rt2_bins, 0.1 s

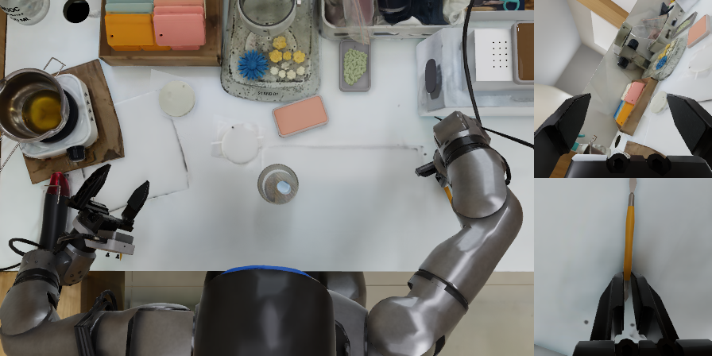R 207 -300 12, -31 -15 -94, -41 91 -1, 7. L 199 248 134, 82 -57 7, -24 -46 -86, 81. Camera 149 -3 878, 7 3 -100, 1 -100 -3

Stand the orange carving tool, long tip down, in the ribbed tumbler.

0 128 128 130 129 128 129 253 128 128 128 128 128 128 0
